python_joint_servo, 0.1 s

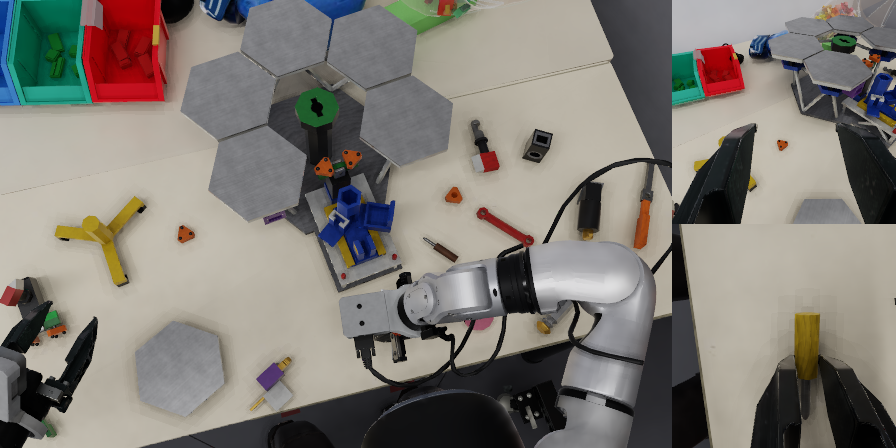R joints -91 -51 94 -23 78 44 5, 214 -14 33, 2 41 -91, 100 -8 -1, 13. L joints -2 70 60 -5 -42 57 -71, 254 301 266, 82 -51 -26, -52 -85 1, 46. Camera 83 70 929, 30 -7 -95, -22 -98 0
right.servo_j([-1.589, -0.892, 1.648, -0.395, 1.353, 0.769, 0.093])
right.gripper.move(0.013)
left.servo_j([-0.033, 1.230, 1.046, -0.080, -0.737, 0.995, -1.234])
left.gripper.move(0.046)

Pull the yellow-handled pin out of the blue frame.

right.servo_j([-1.570, -0.871, 1.646, -0.380, 1.346, 0.748, 0.065])
right.gripper.move(0.000)
left.gripper.move(0.045)
